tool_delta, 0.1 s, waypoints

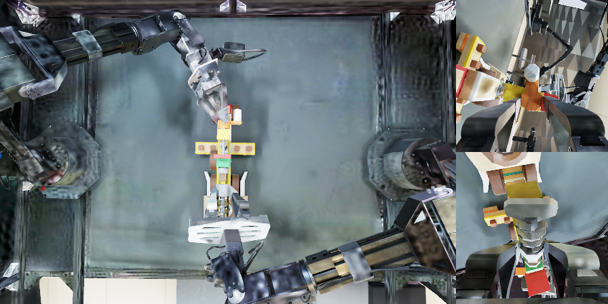R -21 530 -66, -17 77 62, -97 -24 3, 25. L -23 536 95, 47 14 -87, 26 -97 -2, 25. Camera 700, -2 100 4, 100 2 0

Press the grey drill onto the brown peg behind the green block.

R492505492499501501475 L499500501500500500475
